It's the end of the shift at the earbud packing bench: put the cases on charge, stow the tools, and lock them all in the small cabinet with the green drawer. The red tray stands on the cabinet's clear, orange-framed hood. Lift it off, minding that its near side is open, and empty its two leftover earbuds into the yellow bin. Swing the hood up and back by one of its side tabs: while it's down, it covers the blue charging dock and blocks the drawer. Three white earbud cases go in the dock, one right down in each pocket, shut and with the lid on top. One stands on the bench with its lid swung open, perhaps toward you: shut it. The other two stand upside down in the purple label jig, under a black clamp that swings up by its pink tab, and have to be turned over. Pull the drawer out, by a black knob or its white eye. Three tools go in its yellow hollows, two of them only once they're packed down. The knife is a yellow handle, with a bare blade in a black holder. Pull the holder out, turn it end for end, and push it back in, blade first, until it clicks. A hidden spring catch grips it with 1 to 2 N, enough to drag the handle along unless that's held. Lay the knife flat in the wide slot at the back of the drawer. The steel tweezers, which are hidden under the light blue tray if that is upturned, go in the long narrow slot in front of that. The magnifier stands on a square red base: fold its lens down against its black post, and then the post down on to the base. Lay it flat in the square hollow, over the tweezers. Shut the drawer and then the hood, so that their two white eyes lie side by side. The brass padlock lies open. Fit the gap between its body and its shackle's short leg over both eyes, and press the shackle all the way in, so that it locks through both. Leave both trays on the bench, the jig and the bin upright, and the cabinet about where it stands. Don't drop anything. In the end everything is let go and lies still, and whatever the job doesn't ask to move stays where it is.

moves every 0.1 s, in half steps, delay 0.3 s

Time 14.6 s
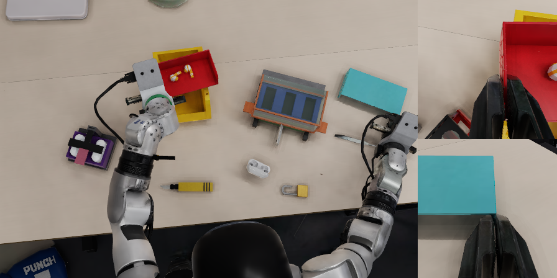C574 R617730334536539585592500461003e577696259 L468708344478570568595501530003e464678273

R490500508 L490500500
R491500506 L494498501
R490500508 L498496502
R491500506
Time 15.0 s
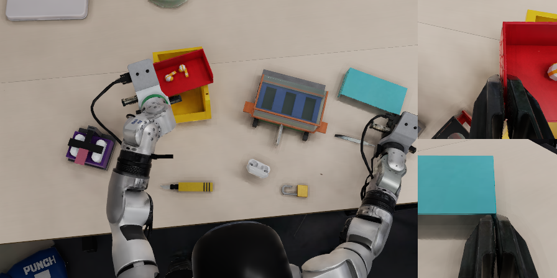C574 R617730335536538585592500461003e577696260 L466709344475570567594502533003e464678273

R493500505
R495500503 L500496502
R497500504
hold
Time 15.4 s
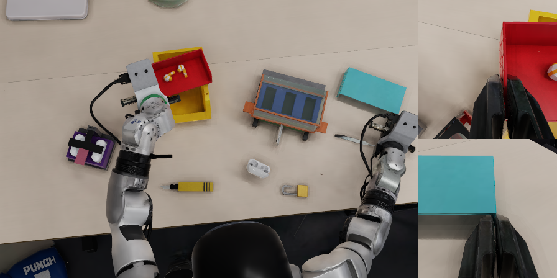C574 R616730335535538586592500462003e577696260 L465709344475570567594501533003e464678273

hold
hold
hold
R500500500500500500515
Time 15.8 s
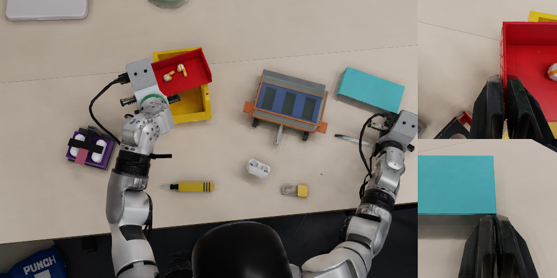C574 R616730336535538586593500462003e576695260 L465709344476570567594501533003e464678273

R500500500500500500515
R500500500500500498510
hold
hold
hold
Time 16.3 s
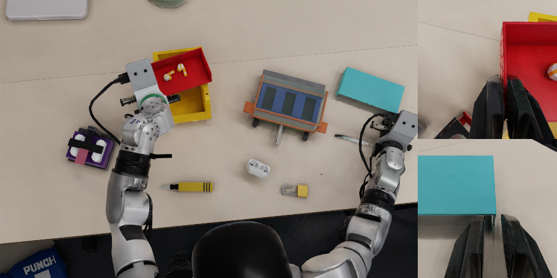C574 R616731335535538586593500463015e576695260 L465709344476570567594501533003e464678273

hold
R494492487 L501498506515500505499
R489488471 L502496513531500510499
R474478465502496502500 L503490517542502514499
R468468465506494503500 L505486517544502517499
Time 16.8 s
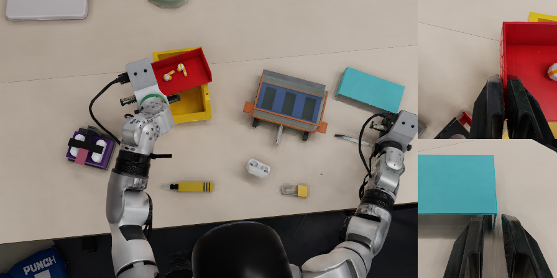C574 R616731335535538586593499463015e577696258 L465709345475569568594500534003e463679272

R450472472507484503500 L503482515544500517499
R436474484509476504500 L504480513544500517499
R429486486507470503500 L509482508544502517499
R425488490506466503500 L507482505544502517499
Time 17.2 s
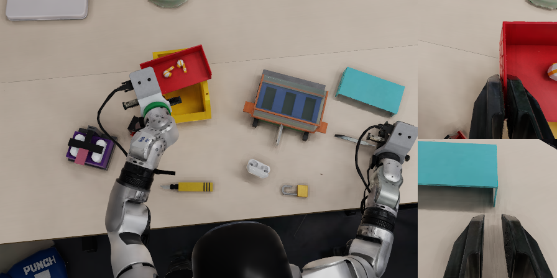C574 R610729327531538587595497468015e578699248 L465708347470548582594500534003e462686268

R425492488506466503500 L508484502544502517499
R425490486506466503500 L507486497544502517499
R428492484506466501500 L506490491542500516499
R428492484506466501500 L506488489542500516499
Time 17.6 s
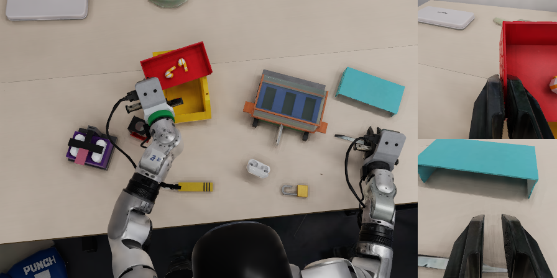C574 R598727325513536592599499486015e578699240 L466705348467523592594500534003e463692264

R428494484506468501500 L507484487542500516499
R432494485504470501500 L503484486540500516499
R453496489502478500500 L502492488528500512499
R463496489502482500500 L502496488522500510499
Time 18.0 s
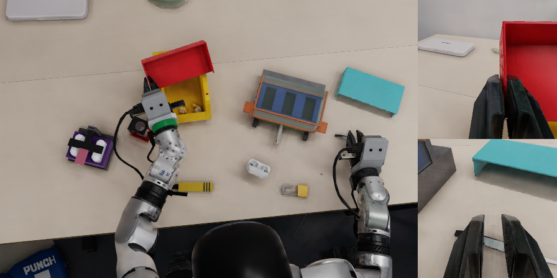C574 R585727322493534594600501507015e578699236 L466702348466496594594500534003e466695262

R468498488502484498500 L506492489520502510499
R470496488502484498500 L506490491520502510499
R473498491502488498500 L506494491517502509499
R485498493502492500500 L503500493509500506499
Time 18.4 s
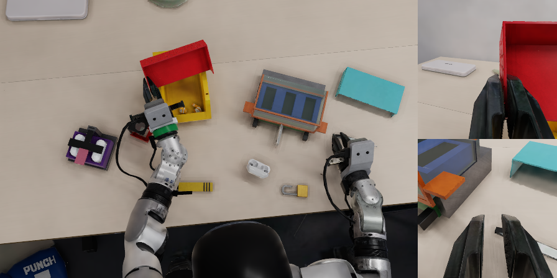C574 R575726321480532592598501521015e578699234 L466699346467476591594499534003e471696263

R489498494502494500500 L499504494
R489500492500494500500 L503506496
R489502492500494500500 L506506499
R487500491500494500500 L506506499
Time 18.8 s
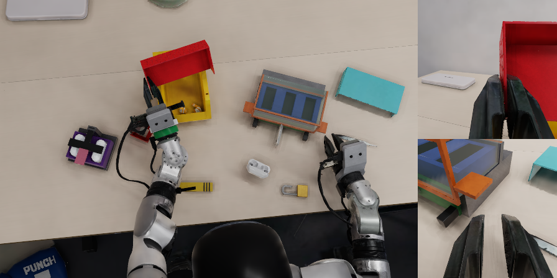C574 R572726320474531592596500527015e578699234 L466698345467469589594500534003e474695264

R487498491500494500500 L506508499
R491500492 L504506499
R499500496 L504504499
R503500496
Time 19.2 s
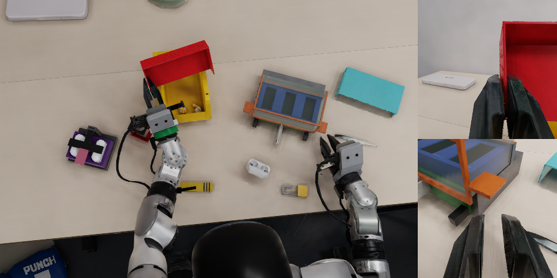C574 R569726319470531590595500531015e578699233 L467698345467469589594500534003e474695264

R505500497
R505500497 L498504500
R505500497 L498504500
R505500497 L498504500
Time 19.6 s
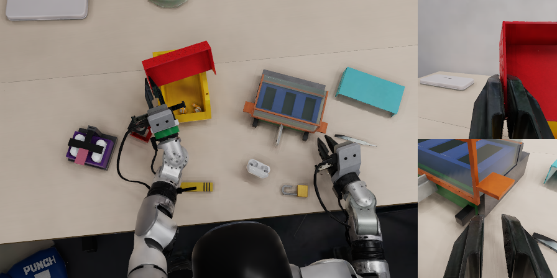C574 R568726319469531590595500532015e578699233 L468698345468469590594500533003e475695264

R504500499 L496504499
R504500499
hold
hold
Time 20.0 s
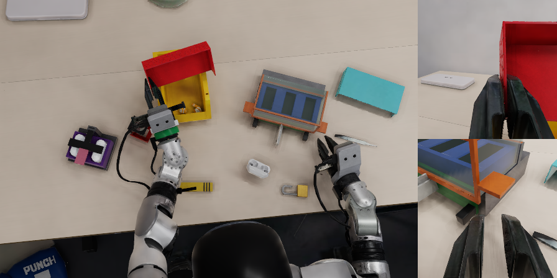C574 R568726319469531590595500532016e578699233 L467699345468470590594501534003e475695264

hold
hold
R498504512500498500484 L498506498485500495499
R494508523500498500484 L499514496470500488499
R492508529 L503514493458500484499
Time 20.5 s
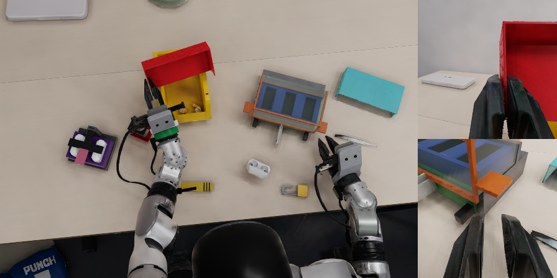C574 R569726319470531590595500532016e578699234 L467699345468469590594501534003e473696263

R489506526 L508516491455500479499
R491492515 L487512481455494477499
R495478503 L471510472457490478499
R494468499 L450498464467484479499
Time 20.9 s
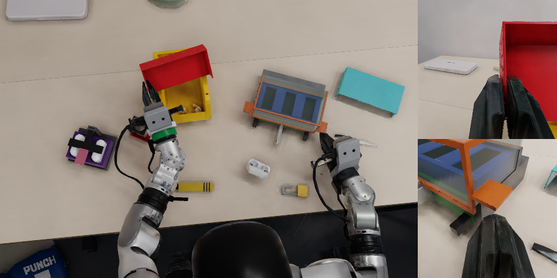C574 R567726323469530590595501532000e578699236 L466701344466491594594502534003e464697259

R494462501 L440492460475482481499
R493462503 L433486459481480482499
R493462505506498501500 L429486456487480485499
R493462507506498501500 L425488455489480486499e471498472
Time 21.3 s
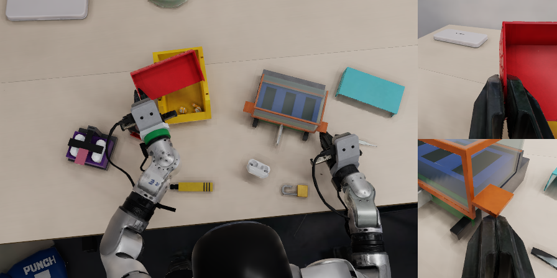C574 R568724323470534589595499532000e579699237 L458702338459515590591500542003e456696256

R495462507 L425490455490482486499
R493468507506498503500 L443488469494486491499
R493470507506498503500 L441488466493486493499
R495468507 L436494463492484490499
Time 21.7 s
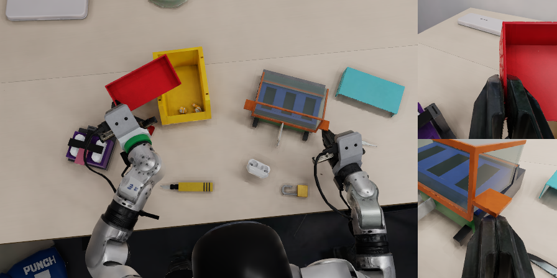C574 R568719323471533590595499531000e580697236 L447702331451526583585497552003e451694251

R494464509 L421496454492482490499
R494470509 L441492466495486493499
R496472511 L441492466495486493499
R499470514 L434494461494486491499
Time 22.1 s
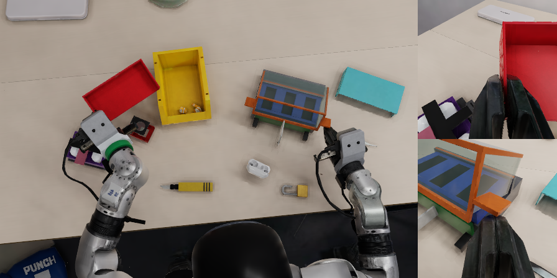C574 R568716323471533590595499532000e581696237 L436701325445533577580496559003e447693247

R499464516 L421494454492484490499
R500472512 L443494467495488493499
R500472512 L443494467495488493499
R501470516 L432500461491484492499
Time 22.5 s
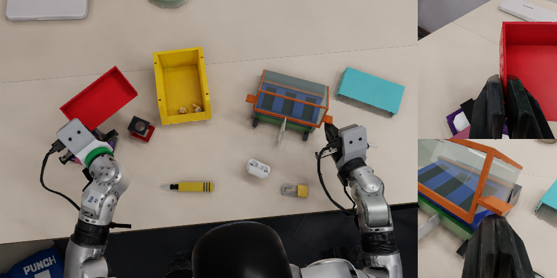C574 R568713325470533590595499532000e582695238 L425701318440539570575496566003e443690243

R503466519 L418498452492482490499
R501474515 L440498464494486491499
R503478515 L440504464493486493499
R504476519 L436512463493484493499
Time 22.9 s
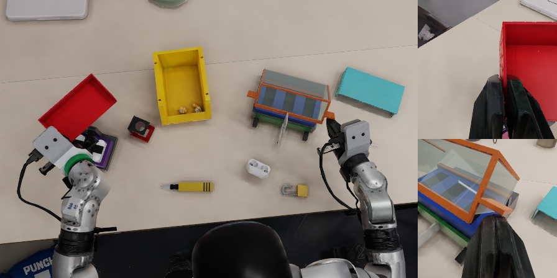C574 R568709327469532590594499533000e583694240 L414702311437546563569496572003e439687239

R508474522 L422518452491482492499
R507480516 L440512464493486493499
R509482516 L443518467493486493499
R508482520 L443532467493484493499
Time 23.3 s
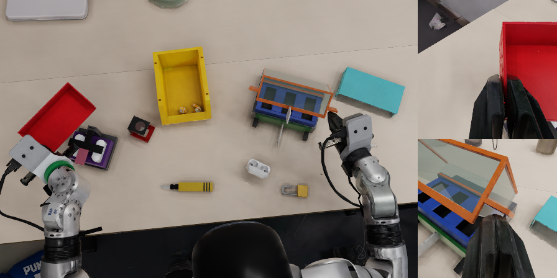C574 R568706329469532590594499533000e584693243 L405705306435551556564497577003e438685237

R510480524 L434540461491482492499e502502500
R509484518 L445528467494484497499
R509488518 L447532467493484497499
R506488522 L449540470493486497499
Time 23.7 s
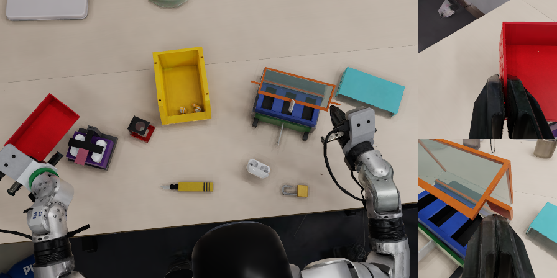C574 R569704332469531590594499533000e584692246 L397711301434558548557497582003e437685236

R508488524 L447548467493484497499
R505492517 L459538472494488499499
R507496518 L468530478494490499499
R506494520 L473526483496492501499
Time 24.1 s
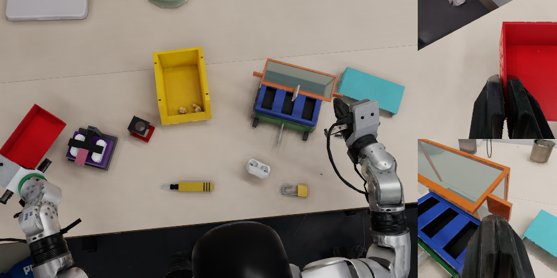C574 R570702335470530590595499532000e585691249 L390719297433562541551498586003e438685237

R506496520 L477528483496494501499
R505496517 L479522484496494501499
R505494515 L480514486
R504492511 L484506489
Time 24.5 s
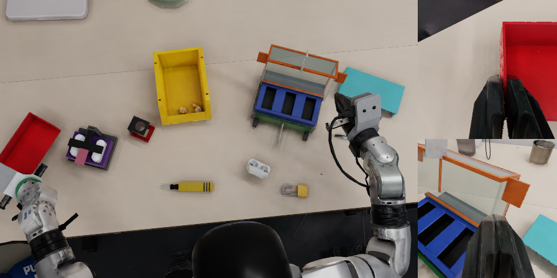C574 R571702337469531590595500532000e584691251 L387726295433565536547499588003e439686240

R506492513 L488506490
R505492517 L489506494
R508492520 L489508494
R508494520 L489510494
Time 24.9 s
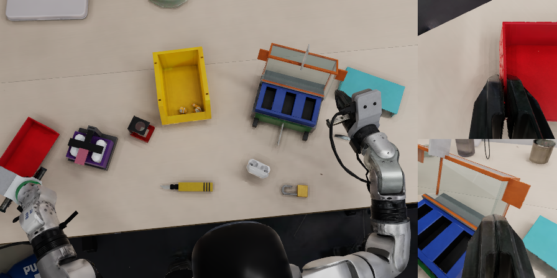C574 R571702339469531590595501533000e584690253 L385729294433565535546500589003e439687241

R507494516 L489506494
R504494511 L489500492
R503492507 L492498490
R503490507 L493498493
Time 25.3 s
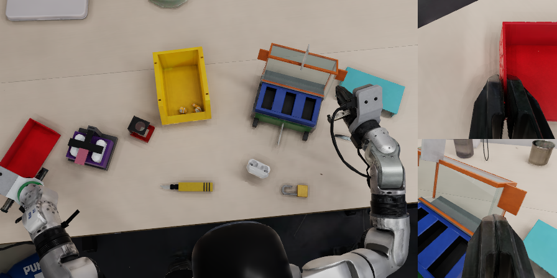C574 R572702342469531590595501533000e584690255 L385731294433565535546500589003e440687242

R503490507 L493498493
R503490507 L494498491
R501494504 L493498493
L495498495
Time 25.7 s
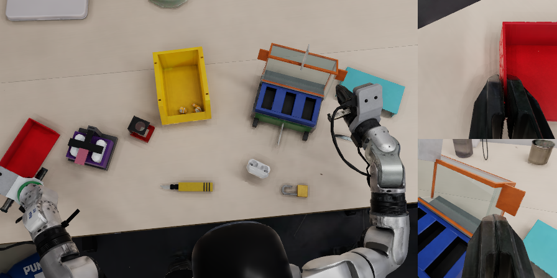C574 R572702342469531590595500532000e584690256 L385731294432565535546500589003e440687242

L495500495
L497500495
hold
hold
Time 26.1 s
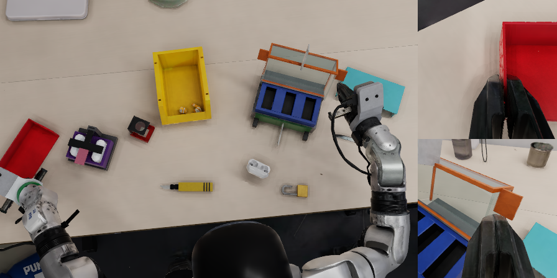C574 R572701342469531590595500532000e584689256 L384731294432564535546500589003e440687242

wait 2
R500500500500500500534 L500498500500500500520
R500500500500500500534 L500500500500500500520
R500500500500500500524 L500500502500500500514
R500500500500500500506
hold
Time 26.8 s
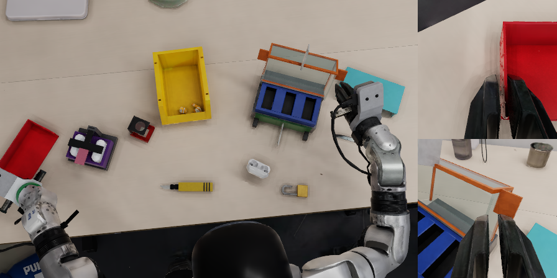C574 R572701343469531590595500532028e584689256 L384731293432565534546501589019e440687242

hold
hold
R502496488 L509478498
R506494479 L516460493
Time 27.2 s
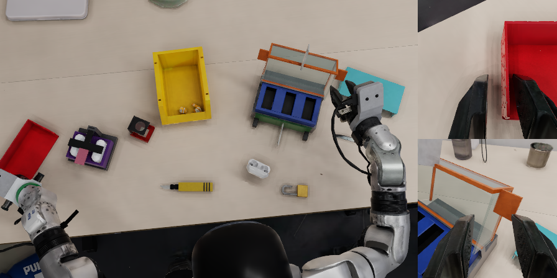C574 R572701343469531590595500532033e584689256 L384731293432565534546501589021e440687241

R501490472500494502500 L540448493502506498500
R493486474500490502500 L559442501505514495500
R483490484500486502500 L577458504505524497500
R477498494500484502500 L586474510505530497500
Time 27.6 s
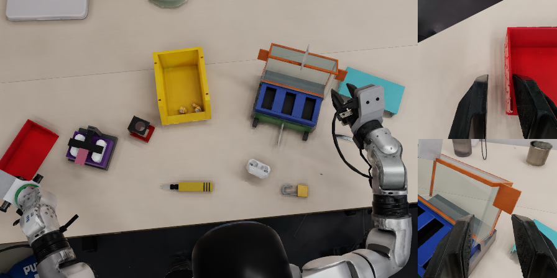C574 R573701340469532590594498533033e585689254 L386726291431564533546504589021e439687237

R478502500498484502500 L583484512505530497500
R476506495498484500500 L584486510505530497500
R475512491496484499500 L586488506505532497500
R476510489498486500500 L583490504503530496500
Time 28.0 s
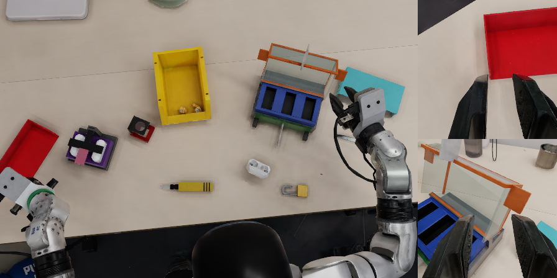C574 R570699338461531586591499542033e586688253 L399721291437564544559503580021e438687228

R474512485498484500500 L582488506503530496500
R473510481498484500500 L585492504503530496500
R472510478498484500500 L582494499503530496500
R470510476498484498500 L582494499503530496500
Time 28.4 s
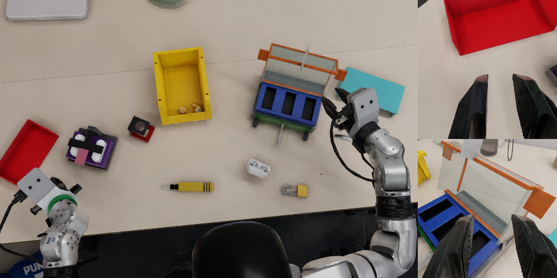C574 R565701337453532582587499550033e586688254 L413720292447564555573503568021e439687222

R469508472498484498500 L584494500501530496500
R471510472498484498500 L582494499501530496500
R469508470498484500500 L584498496498530498500
R468508467498484500500 L587500494498532498500
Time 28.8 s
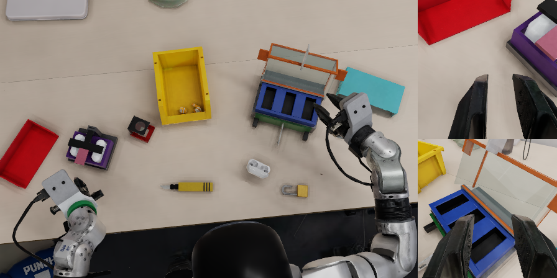C574 R560702333446534577581499558033e586688252 L427719292458564565585501553021e439687219

R470510466498484500500 L582500495498530498500
R468508465498484500500 L583502493496530497500
R468510463498482500500 L585500492498530498500
R468512463498484500500 L583500493498530498500
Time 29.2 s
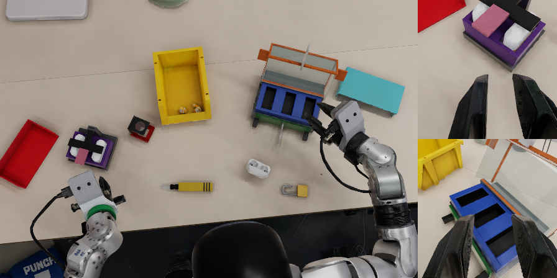C574 R555704327439535571575498566033e587688250 L441718292472564572593501536021e440688218

R473514462498484500500 L583500493498530498500
R471514460498484500500 L585500494498530500500
R473516462498484502500 L581502491498530500500
R473516460498484502500 L583502490496530499500
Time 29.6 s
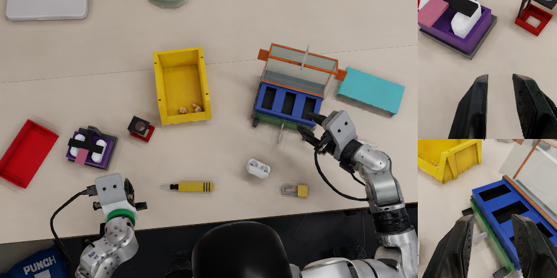C574 R550705322433536564568498573033e587688247 L455717292486564576598500519021e440689220

R475518459498484500500 L583502491496532499500
R477518459498486500500 L583504490494530497500
R477520461500486500500 L586508486494532497500
R479522459498486502500 L588506486494532497500
